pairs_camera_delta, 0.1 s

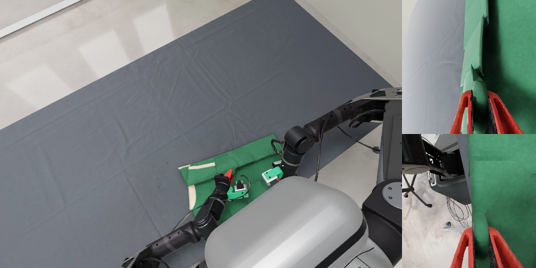R 300 191 841, -1 76 65, -29 -63 72, 11. L 109 149 867, 42 -54 73, 23 84 49, 12. Camera 926, 0 -33 -94

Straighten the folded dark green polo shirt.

R: position x=+0 y=+0 z=+0 rotation rx=+0.0 ry=+0.0 rz=+0.0 grip=-11 | L: position x=+0 y=+0 z=+1 rotation rx=+0.4 ry=-0.3 rz=+0.1 grip=+24
